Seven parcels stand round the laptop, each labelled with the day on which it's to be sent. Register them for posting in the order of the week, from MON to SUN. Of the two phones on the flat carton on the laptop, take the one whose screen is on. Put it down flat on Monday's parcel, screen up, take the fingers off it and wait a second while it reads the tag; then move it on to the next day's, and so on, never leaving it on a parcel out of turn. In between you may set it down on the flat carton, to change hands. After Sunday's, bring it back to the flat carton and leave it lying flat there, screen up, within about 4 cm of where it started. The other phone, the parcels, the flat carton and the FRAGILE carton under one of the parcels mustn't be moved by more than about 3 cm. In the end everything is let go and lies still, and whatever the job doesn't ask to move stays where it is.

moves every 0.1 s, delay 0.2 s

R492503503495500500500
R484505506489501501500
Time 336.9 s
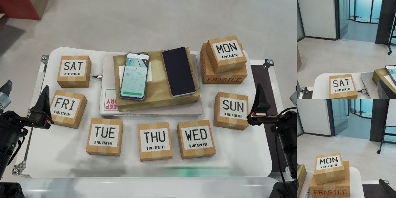C565 R574620315500509600600504499088 L431617314517503599598492483088

R471506512485503501500
R462508517484505501500
R453509520483506502500
R449508523482507503500
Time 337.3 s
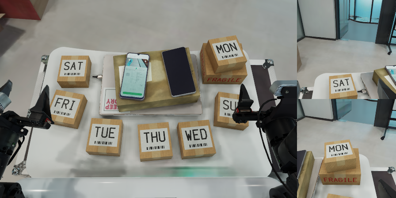C565 R563625318498528596600503502088 L431617314517503599598492483088

R446510523480506504500
R445515521477506503500
R445518520475505502500
R446520519474505502500
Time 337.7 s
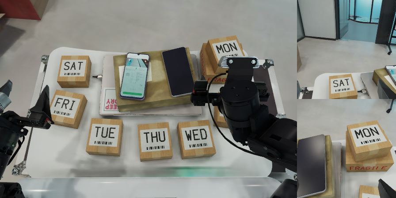C565 R541630327500554584600504497088 L431617314517503599598492483088

R445521517473504502500
R444520515473503502500
R445520514473502501500
R446519513474502500500
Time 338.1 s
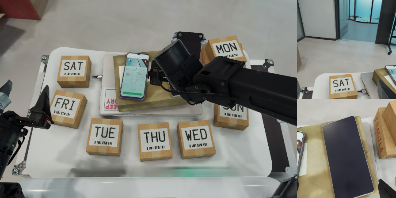C565 R517637336502579562600504492088 L431617314517503599598492483088

R455517509476502500500
R463514506478502499500
R476509502480501499500
R487507499482501499500
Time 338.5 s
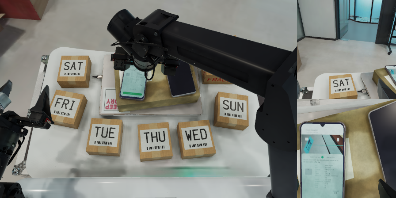C565 R495644344500594535599504489088 L431617314517503599598492483088

R498503496489501498500
R504501495495501497500
R504499496
R502499497
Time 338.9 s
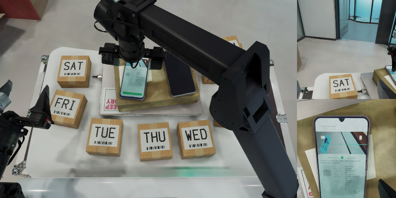C565 R489646345500598518599502488088 L431617314517503599598492483088

R502499497
R502499498
R502499498
hold
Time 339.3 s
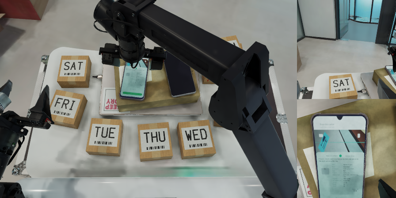C565 R489646344501599517599501488088 L431617314517503599598492483088

hold
hold
hold
hold
hold
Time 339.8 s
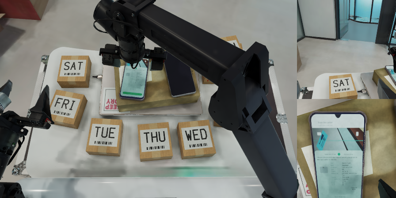C565 R489646344502599517599500487088 L431617314517503599598492483088

R499508500
R498515500
R498522501
R497525502
R498519502
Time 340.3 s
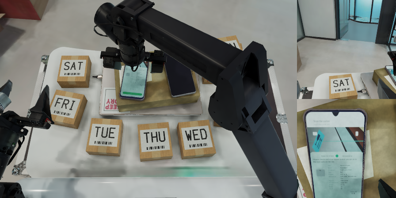C565 R489650343503599516599499487088 L431617314517503599598492483088

R498512502
R499507502
R499504502
R500502502
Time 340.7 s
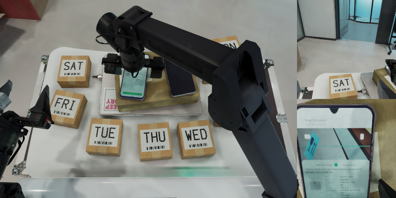C565 R489656343502599517599500488088 L431617314517503599598492483088

R500502501
R500502501
R500502501
hold
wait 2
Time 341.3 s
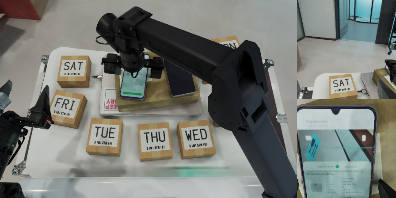C565 R489656344502599517599500487088 L431617314517503599598492483088

hold
hold
R500500500500499500472
R500499500500499500472
R500498500500500500485
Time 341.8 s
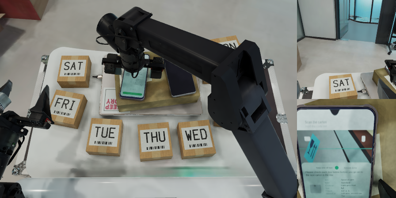C565 R489657344502599517599500487082 L431617314517503599598492483088

R500497500500500500487
R505490501500499500487
R509482502500498500487
R530474506500496500490
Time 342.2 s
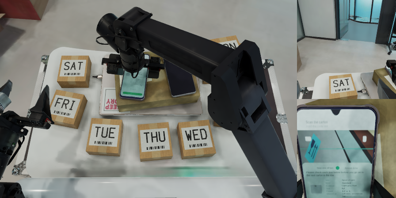C565 R489657344502599517599500488074 L431617314517503599598492483088

R547468512501494501490
R559469519502492501490
R562475521502490501490
R563481519501489502490
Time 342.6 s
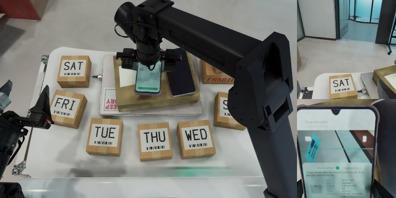C565 R503650346503599515600498492074 L431617314517503599598492483088

R562483518502488502490
R562485519502488502490
R562487519502488502490
R559492518502488502490 L498503500494499501500
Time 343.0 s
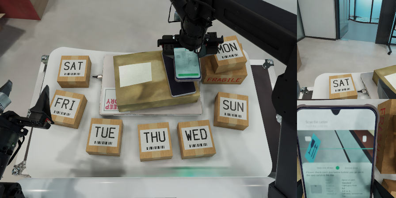C565 R530645353501599515600498502074 L431617314517503599598492483088

R557495517502488501490 L497505500489499501500
R542501514503490501490 L493510499484498502500
R529506511503492502490 L491514498481497502500
R510507507502494503490 L489520497478497502500
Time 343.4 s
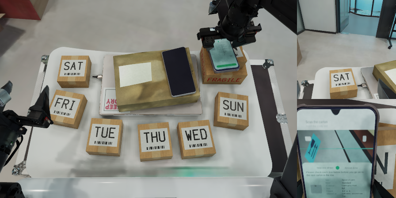C565 R555645360500599515599498513074 L430619314516513598599491485088

R500506505502496502490 L486524497476498503500
R495505503502498502490 L484528496474498503500
R495503503 L483529495474498503500
R496501501501499502515 L482530495473498503500
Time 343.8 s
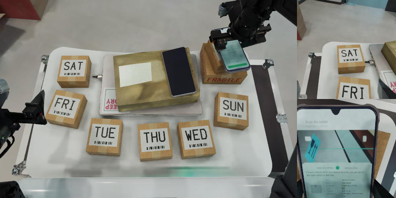C565 R561648361499599516598498518074 L425626314510542590599490493088

R498501499501499502515 L482530495473498503500
R497500499500499502510 L484527495474498503500
R497499499 L483524495474497503500
R496499499 L484520495474497503500
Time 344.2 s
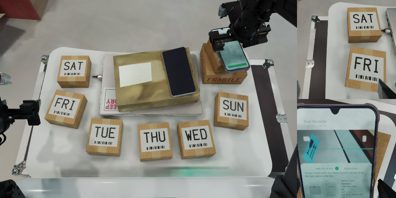C565 R561648362498599517598498518087 L418638312506571570600492501088

R496499499 L486518494475497503500
R496499499 L490515493477498503500
R496499499 L492513493478498503500
R497499500 L494509494481498502500
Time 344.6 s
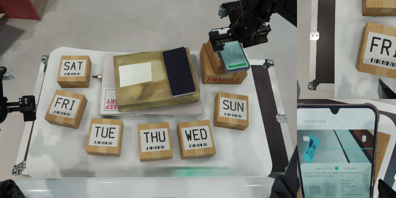C565 R561648361498599517598499518087 L412646311501590543600496507088

R498499501 L495507494483497502500
L497503494489498501500
L499501495495499501500
L500500496
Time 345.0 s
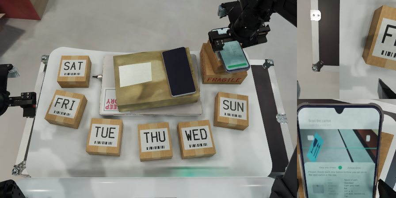C565 R560648361497599516598500519087 L411649311498598522600500509088

L499500497
L500500497
L500500497
L500500498
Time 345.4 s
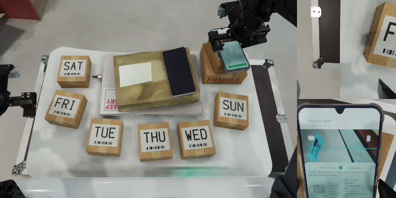C565 R560648361497599517598500519087 L410649310498598520600500509088

hold
hold
hold
R500499500501500500473
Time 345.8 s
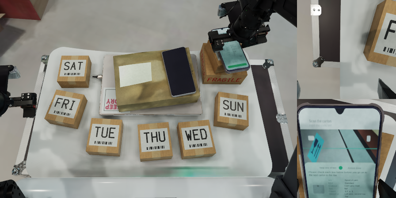C565 R560648361497599517598500519087 L410649309498598519600501509088

R500498500501500500473
R500498500500500500485
R500497499500500500487
R498490498500500500487
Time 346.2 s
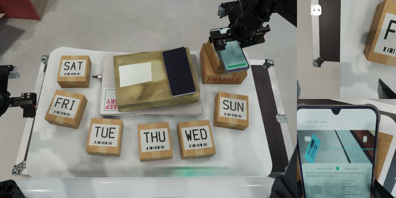C565 R561648361497599517598499519074 L410649309498598519600501509088

R497482497500500500487
R482478488501502500490
R468477479501504501490
R454481469501505501490
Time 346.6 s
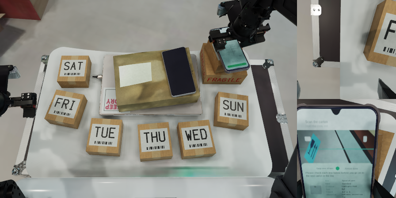C565 R559646360497599515598500519074 L410649309498598519600501509088

R450486464501506500490
R449489463501508500490
R450490464501509500490
R451491465501509500490
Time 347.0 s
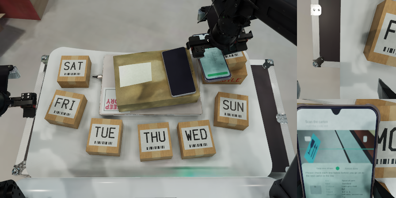C565 R540640348497599515599501516074 L410649309498598519600501509088

R451493464501509499490
R451493464501509499490
R451493464502509499490
R451495466502509500490
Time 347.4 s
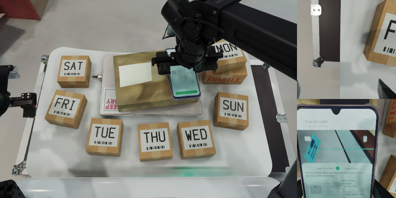C565 R519638333498599515600501509074 L410649309498598519600501509088

R451498466501509499490
R451499467501509499490
R452500467502509499490
R452504467502509499490
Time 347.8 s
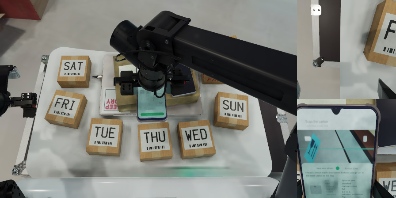C565 R497637318498599515600501502074 L410649309498598519600501509088

R452507467502509499490
R456516470502509499490
R461524473502508499490
R475536484503506499490
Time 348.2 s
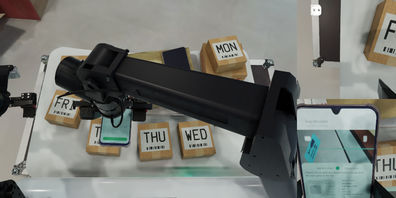C565 R477641303500599514600501495074 L410649309498598519600501509088

R486544493503505499490
R495538502503503500490
R499530507504502500490
R500517507504502501490
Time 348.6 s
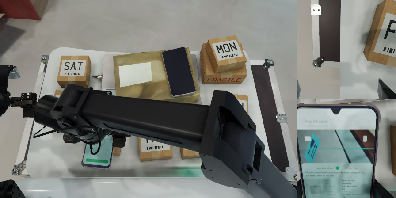C565 R467657294502599513599499490074 L410649309498598519600501509088

R500510507504502501490
R501504506503501500490
R501502506
R501501503502501499515
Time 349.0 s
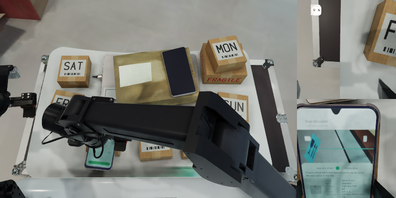C565 R467664295501599515599501488074 L410649309498598519600501509088

R501499502502501499515
R502498502502501499510
R503499502
R503499503
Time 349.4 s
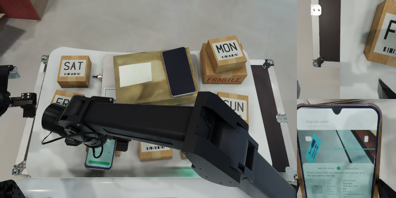C565 R466664295501599515599501488087 L410649309498598519600501509088

R503499503
R503499503
R503499502
R502499501
hold
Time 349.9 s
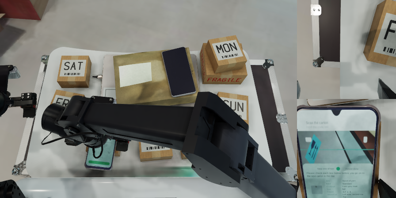C565 R467664296501599516599500488087 L410649309498598519600501509088

hold
hold
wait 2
R500499500500500500473
R500499500500500500473
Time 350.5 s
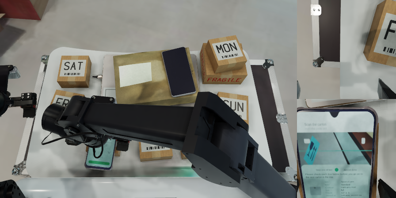C565 R467664296502599517599500488087 L410649309498598519600501509088

R500498500500500500485
R500497500500500500487
R500489500500500500487
R500481500500500500487
R504466501500499501490
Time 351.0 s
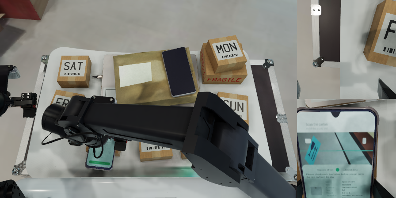C565 R467664296503599516599499488074 L410649309498598519600501509088

R508455501
R529463501500497502490
R547477502500495501490
R559493503500493500490
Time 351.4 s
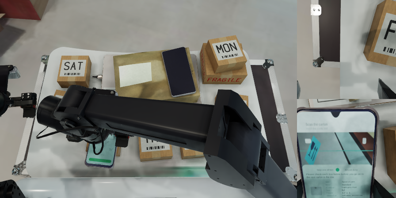C565 R471652295503599517599499488074 L410649309498598519600501509088

R559501505500493501490
R558505505500492502490
R557508505500492503490
R557511505501492503490
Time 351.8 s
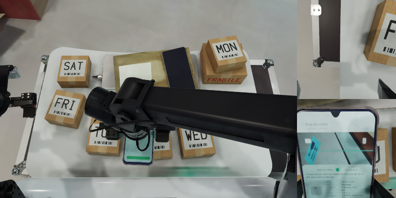C565 R496649296504599516600497495074 L410649309498598519600501509088

R556512504501492503490
R551515504501492502490
R547517505500492502490
R530520504500493502490
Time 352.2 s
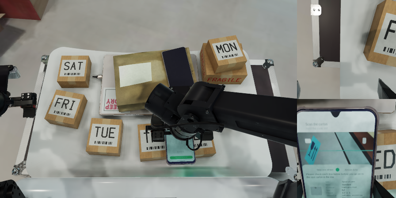C565 R522654297502599516600498502074 L410649309498598519600501509088

R514522504501494503490
R500518504501496503490
R495512504501498503490
R494507503
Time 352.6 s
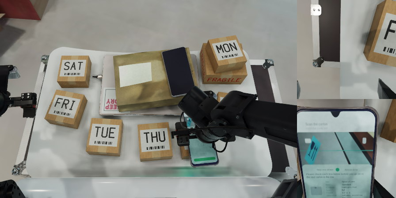C565 R534661297501599516600498508074 L410649309498598519600501509088

R496505502
R498502499500499502515
R499501497500499502515
R499501497499499501510
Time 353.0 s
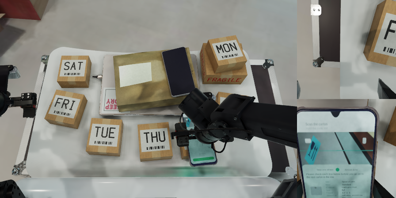C565 R534664298500599517600499508076 L410649309498598519600501509088

R497501498
R497501499
R497501499
R498502500
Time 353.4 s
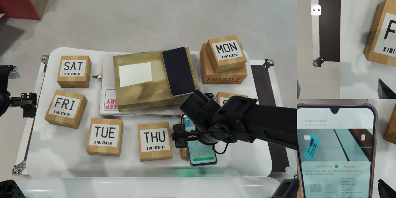C565 R534663297499598517600499509087 L410649309498598519600501509088

R498502499
R498501500
hold
hold
hold
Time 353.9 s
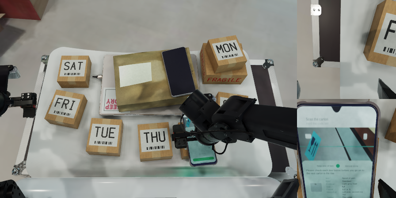C565 R534664297499599517600500509087 L410649309498598519600501509088

hold
hold
R500499500500500500473
R500499500500500500473
R500499499500500500485
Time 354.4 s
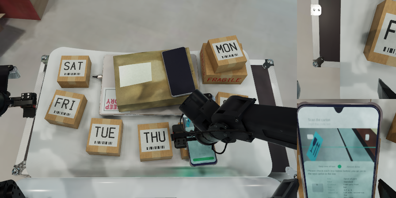C565 R534664297499599517600500510081 L410649309498598519600501509088

R500498500500500500487
R496490500500501500487
R492482500500501500487
R470480500
R452482498
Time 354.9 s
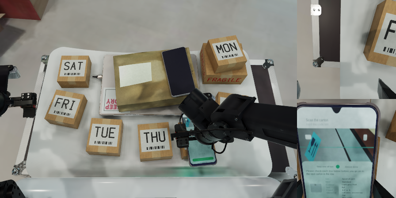C565 R533662297499599516600500510074 L410649309498598519600501509088

R442492498 L508500499
R444500499501503500490 L516500499
R459510500502503499490 L532500499
R471514501502503499490 L545501498
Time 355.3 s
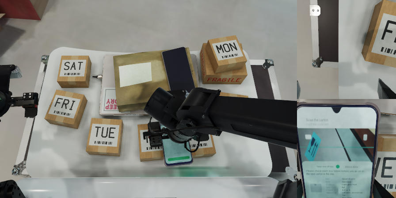C565 R513657296497599515599501511074 L412649310498598519600501509088

R487513503502503499490 L555501497500497499500
R495509504503502500490 L557501497500496499500
R499504504503501500490 L549501498499496499500
R501503503 L541500500500496500500
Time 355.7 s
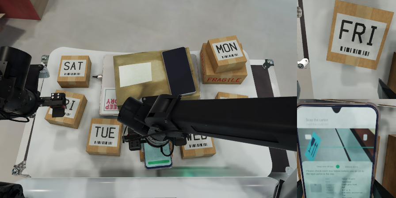C565 R503663295499599514600500509074 L431649310499598519600500506088

R501500502502501500515 L527500500500496501500
R501499501501501500515 L518500500500497501500
R501499500501501500510 L507500501
hold
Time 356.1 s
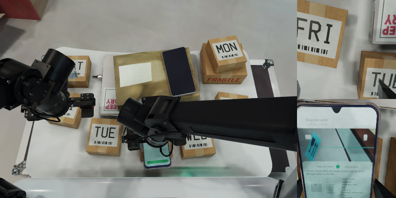C565 R503664295498599516600500509082 L447649309499598519600499508088

hold
hold
R502499500
R501499501
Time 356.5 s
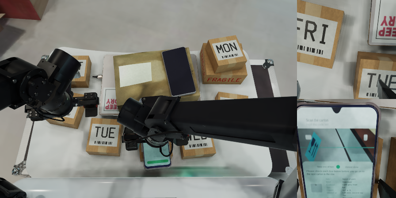C565 R503664295498599516600501509087 L448649309499598519600500509088

hold
hold
hold
hold
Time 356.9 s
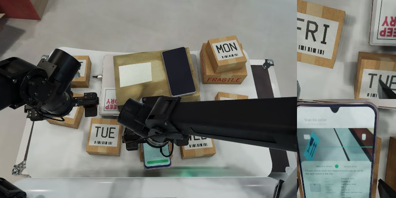C565 R503664295498599516600500508087 L448649309498598519600500509088

R500491500
R500483500
R510475510500502500500
R521472520500503499500
R534474533499505498500 L509500497
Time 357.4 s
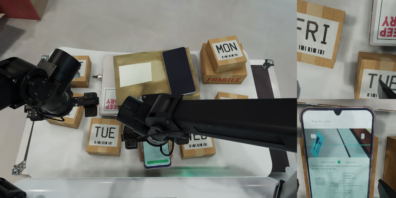C565 R503659296498599517600501508087 L448649310498598519600500509088

R541478540499505498500 L518501495
R544483543499505499500 L538503490
R543484542498504500500 L552504487
R541486542498503500500 L563505483500498498500
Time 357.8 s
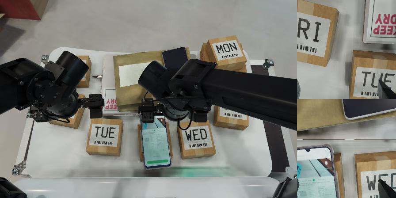C565 R516650310501598518600500498087 L453649308498598519600501508088

R540488542499503500500 L565505483501496498500
R534492536499503500500 L566505483501496499500
R529495529498502501500 L566504484501497499500
R519497519497501501500 L556504485
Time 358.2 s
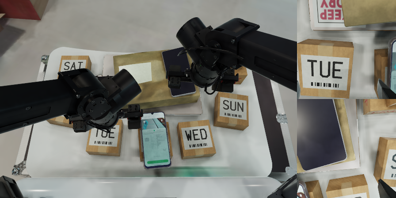C565 R533644328502598519599500490087 L478651302499598518600500508088

R512498513 L547504487
R504501505 L531503491
L520501494
R498502499 L508500497
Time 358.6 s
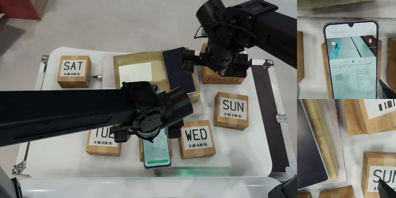C565 R541642336503598518599499487087 L500653297500598519600499509088

R498501499
R498501499
hold
hold
